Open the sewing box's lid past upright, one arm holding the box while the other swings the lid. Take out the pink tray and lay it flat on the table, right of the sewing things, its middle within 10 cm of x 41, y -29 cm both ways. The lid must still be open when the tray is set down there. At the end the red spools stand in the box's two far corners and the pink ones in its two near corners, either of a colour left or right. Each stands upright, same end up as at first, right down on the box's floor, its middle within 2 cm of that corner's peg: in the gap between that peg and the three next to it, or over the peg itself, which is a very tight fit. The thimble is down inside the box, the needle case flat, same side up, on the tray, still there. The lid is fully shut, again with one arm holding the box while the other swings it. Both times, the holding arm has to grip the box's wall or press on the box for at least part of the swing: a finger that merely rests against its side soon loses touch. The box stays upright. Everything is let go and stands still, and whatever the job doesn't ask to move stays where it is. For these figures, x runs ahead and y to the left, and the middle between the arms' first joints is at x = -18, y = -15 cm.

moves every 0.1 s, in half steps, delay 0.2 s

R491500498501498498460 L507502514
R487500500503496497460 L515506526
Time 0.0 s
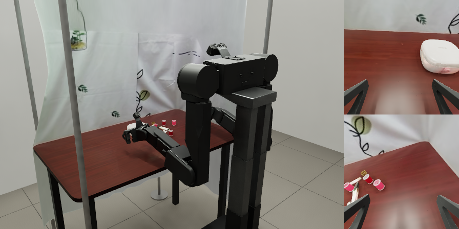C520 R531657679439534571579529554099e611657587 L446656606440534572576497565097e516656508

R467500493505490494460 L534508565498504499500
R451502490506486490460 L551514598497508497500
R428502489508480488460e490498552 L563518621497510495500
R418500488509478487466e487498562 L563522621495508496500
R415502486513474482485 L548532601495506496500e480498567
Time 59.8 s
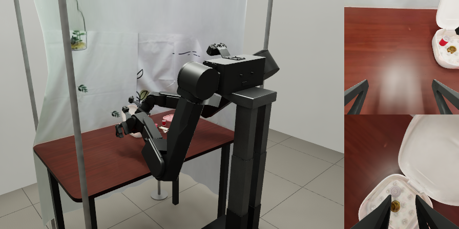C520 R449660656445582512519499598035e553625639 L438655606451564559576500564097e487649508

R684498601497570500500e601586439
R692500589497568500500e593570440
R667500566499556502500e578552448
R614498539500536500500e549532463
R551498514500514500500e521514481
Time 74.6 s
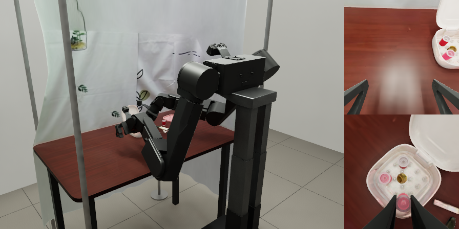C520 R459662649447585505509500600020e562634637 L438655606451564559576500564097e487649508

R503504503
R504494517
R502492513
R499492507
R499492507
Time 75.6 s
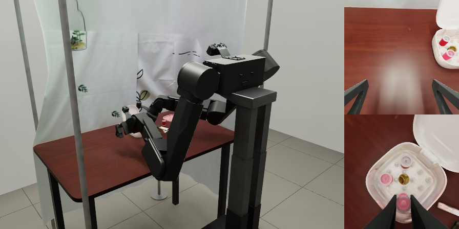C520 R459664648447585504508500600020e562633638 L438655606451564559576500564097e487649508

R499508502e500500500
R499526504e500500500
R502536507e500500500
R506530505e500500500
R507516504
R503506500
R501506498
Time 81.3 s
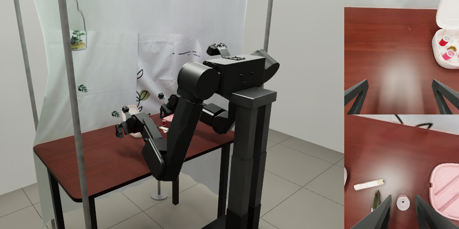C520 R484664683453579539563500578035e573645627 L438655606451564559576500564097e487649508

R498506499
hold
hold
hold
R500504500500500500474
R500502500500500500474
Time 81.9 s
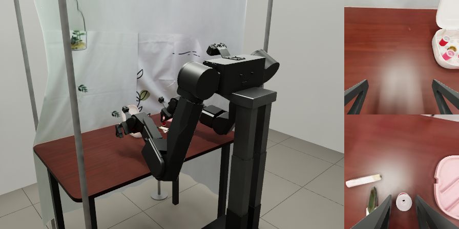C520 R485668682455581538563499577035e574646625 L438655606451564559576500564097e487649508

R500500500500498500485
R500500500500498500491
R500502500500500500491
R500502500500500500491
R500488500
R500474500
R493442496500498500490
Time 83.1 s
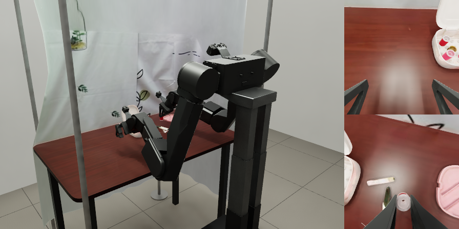C520 R478658677450581530553501585019e570642629 L438655606451564559576500564097e487649508

R404508431498452499490
R411500438498456499490
R443516459500472497490e461456527
R466532479500488497490e478468520
R491540489501494496490
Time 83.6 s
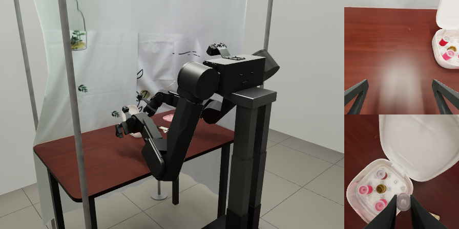C520 R455657661441580507513500599019e559632636 L438655606451564559576500564097e487649508

R503536497
R501520498
R501512498
R501506498
Re502494510
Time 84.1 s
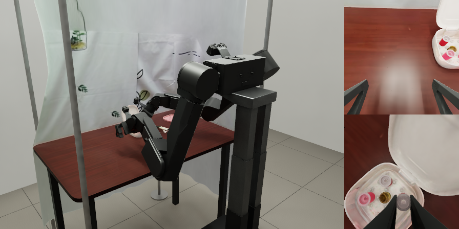C520 R451662658441581505509501600019e556629638 L438655606451564559576500564097e487649508

Re502494510
R503502503
R501498508
R500496506
R500496503
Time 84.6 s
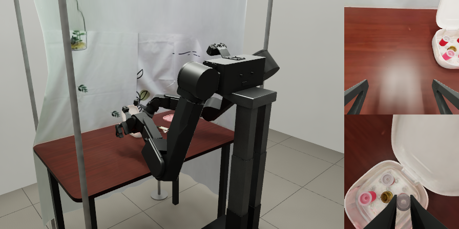C520 R451664657442581504508501600019e556628639 L438655606451564559576500564097e487649508

R500496503
R497496500
R497496497
hold
hold
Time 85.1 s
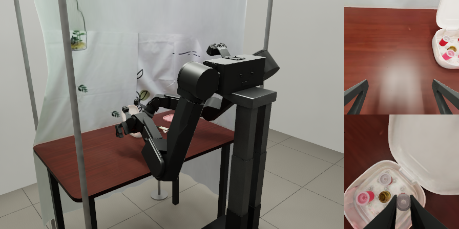C520 R452663658442581505508500600019e556628639 L438655606451564559576500564097e487649508

hold
R500510500e500500500
R500528500e500500500
R503538500e500500500
R507530501e500500500
R506516502
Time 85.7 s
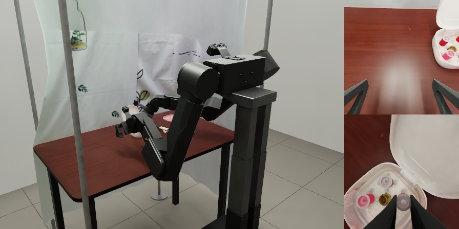C520 R451665658440580505508500600019e556628640 L438655606451564559576500564097e487649508

R504510501
R506510502
R504510501
R504510501
R506510502
R504510501
R504508501
R504506501
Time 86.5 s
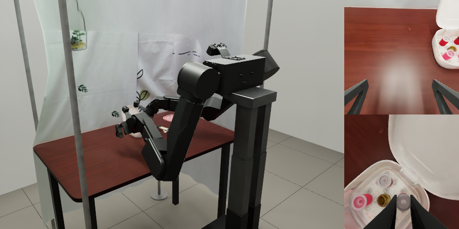C520 R451667658440580505508500600019e556628640 L438655606451564559576500564097e487649508

R504506501
R503506500
R504506501
R503506500
R503506500
R503506500
R503504500
R503504500
R503506500
R503496500500498497490e502500501
R506482500498496499490e503502500
R506474500498496499490e504504498
R492464501500498506490e501502498
R486464498502498510490
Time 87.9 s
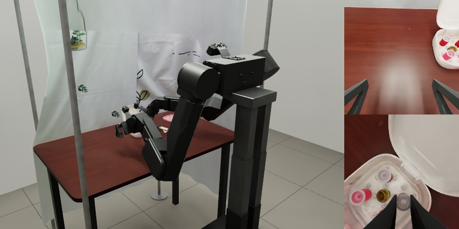C520 R453668658444583503506501600019e556628640 L438655606451564559576500564097e487649508

R484466497502498510490
R484466497502498510490
R484464500504498508490
R484466500504498508490
R484470500504500508490
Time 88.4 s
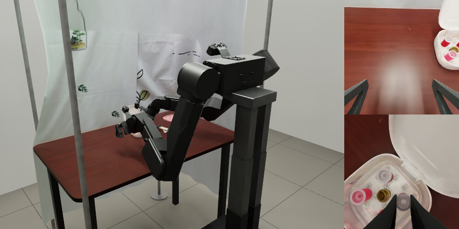C520 R454668658445583502506502600019e557628640 L438655606451564559576500564097e487649508

R490480499
R491486498
R496492499
hold
hold
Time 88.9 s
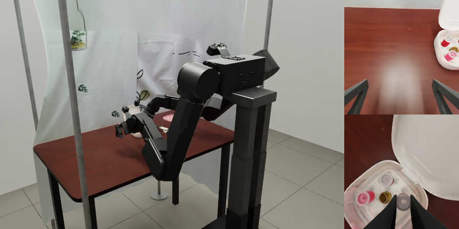C520 R453665658442582503506500600019e557628640 L438655606451564559576500564097e487649508

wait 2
R500504500e499498502
R503514503498498499490e500500500
R504520498e500500500
R506520502e500500500
R506514500
R504510498
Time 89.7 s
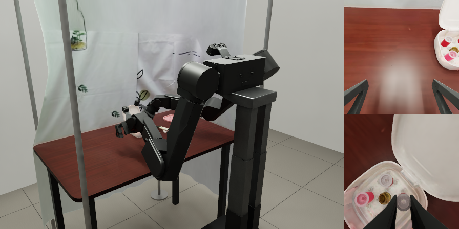C520 R452665658441581503505500600019e557628640 L438655606451564559576500564097e487649508

R504510498
R501508498
R501508498
R503510500
R501508498
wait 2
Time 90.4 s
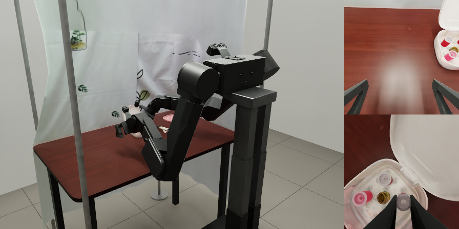C520 R453666658442582503505501600019e557628640 L438655606451564559576500564097e487649508

hold
hold
R500498500500498500523
R500498500500498500523
R500480500500500500518
R500462500
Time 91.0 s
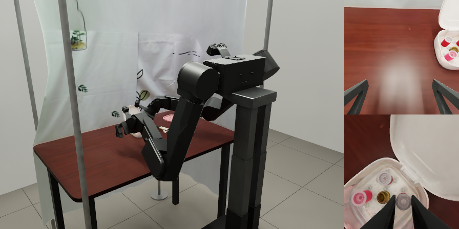C520 R453667658442582502505501600031e557629639 L438655606451564559576500564097e487649508

R515452497502512504500
R533450499502526507500e539534488
R539474491502522507500e543536487
R539500491503514503500
R518500491502506501500
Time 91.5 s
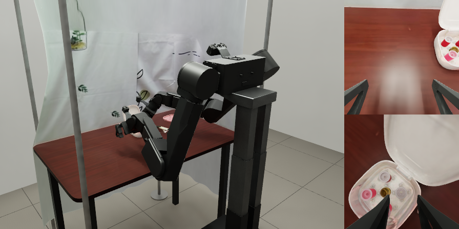C520 R457659659443582509518502598040e559631638 L438655606451564559576500564097e487649508

R502492491
R498492496
R500492497
R500494497
R498492496
R500494497
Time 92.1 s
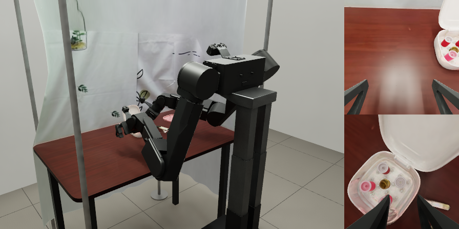C520 R460661658444582512523502597040e564635637 L438655606451564559576500564097e487649508

hold
hold
hold
hold
R500500506503500500500e499498502
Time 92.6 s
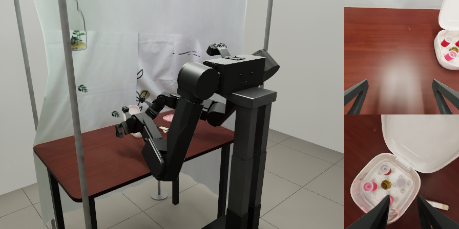C520 R460659658443581512522502598040e564635637 L438655606451564559576500564097e487649508

R498498521507498501500e496496505
R496496541513496500500e494490508
R497498566514494499500e488484514
R497496584515494497500e484478518
R497500587514492496500e480474520
R501508577511486496500e480472520
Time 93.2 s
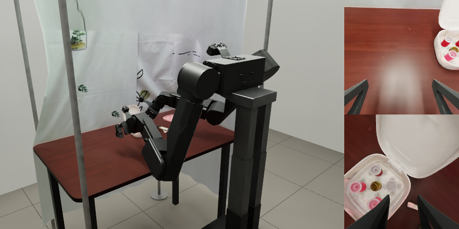C520 R459659662442580516515492598041e563634638 L438655606451564559576500564097e487649508

R508518567506482492500e482472519
R511524552501478490500e479470519
R510526535495476490500e477468517
R509528511489474491500e474468515
R512528489482472490500e476468513
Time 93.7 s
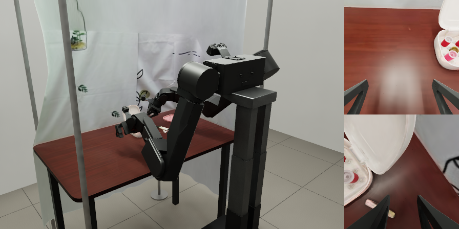C520 R461660681443581517497477597041e560627643 L438655606451564559576500564097e487649508

R515528473478472492500e477470512
R514520465477472493500e478472510
R512514458477474493500e478474507
R506508455477478496500e479476506
R501502462481484497500e483480504
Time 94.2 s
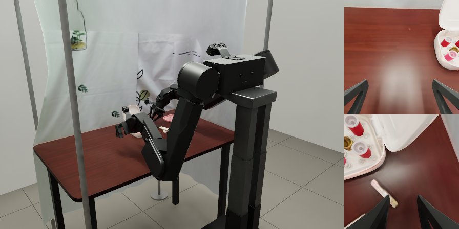C520 R467666679450586492466489593041e555620647 L438655606451564559576500564097e487649508

R499502470486492498500e489488501
R497502482492496501500e493496499
R493500486
R492500491
R491498489
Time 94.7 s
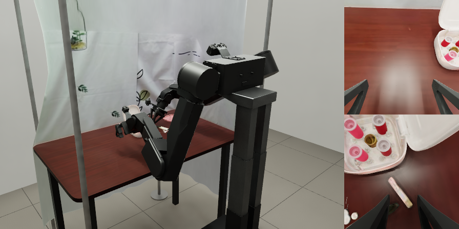C520 R469667674453586479457498590041e553617648 L438655606451564559576500564097e487649508

R492498491
R494498492
R497498495
hold
hold
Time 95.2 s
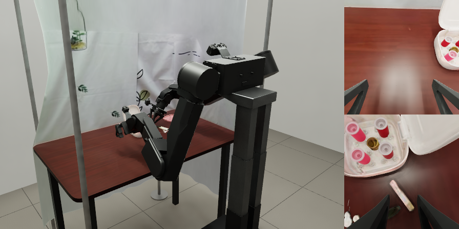C520 R468667673453585478456499590041e553617648 L438655606451564559576500564097e487649508

hold
R498510499e497496500
R497528500498502499500e493488505
R498544499e491480508
R501538493e491482508
R502520488e497492503
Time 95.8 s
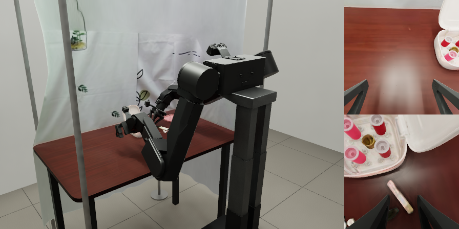C520 R468670674452585479457499590041e552616648 L438655606451564559576500564097e487649508

R502508494
hold
hold
hold
hold
hold
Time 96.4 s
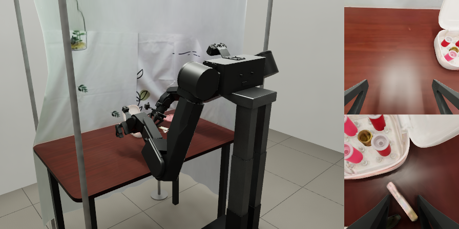C520 R468674673452585477457501590041e551613649 L438655606451564559576500564097e487649508

R502502501502498501460
R502502501502498501460
R504504501501500498473
R504502501500500500492
R502500501499500502492
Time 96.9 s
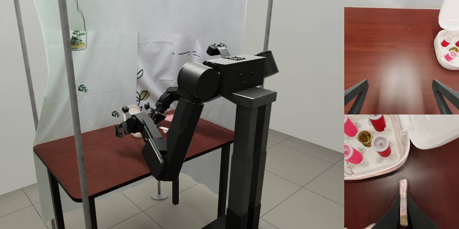C520 R467674673452585477457500590009e551613649 L438655606451564559576500564097e487649508

R500502503500500500491
R500488500
R503478500e503518487
R493454502
R490438499500502506491
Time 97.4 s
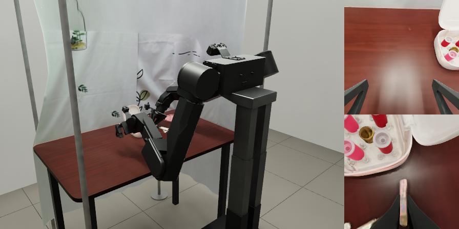C520 R469673673455586477456501590010e551613649 L438655606451564559576500564097e487649508

R483442499499502510491
R482454500499504510491
R493478502
R491488498498502506491e506502505
R494496495e508500506
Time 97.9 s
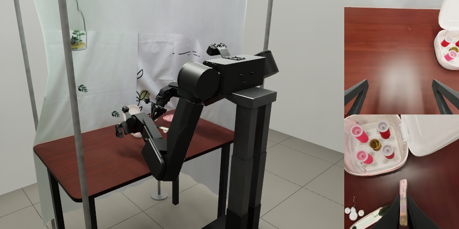C520 R469664673455587478457500590010e550618645 L438655606451564559576500564097e487649508

R506508502
R508506506
R506506505
R503502503
R503502503
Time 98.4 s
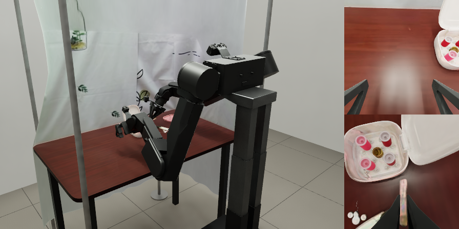C520 R467662672453585477456500590010e550618645 L438655606451564559576500564097e487649508

hold
hold
hold
hold
hold
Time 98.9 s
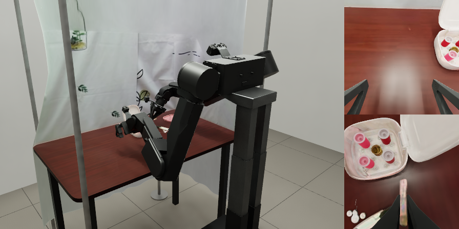C520 R467662672453585477457500590010e550618645 L438655606451564559576500564097e487649508

R497500500e500500500
R495500506502504501492e500500500
R494502513504508501491e501502498
R490500518504512501492e501504498
R488502524506518502492e503506497
R487500531507522504492e503506497
R489502535509524502492e504508495
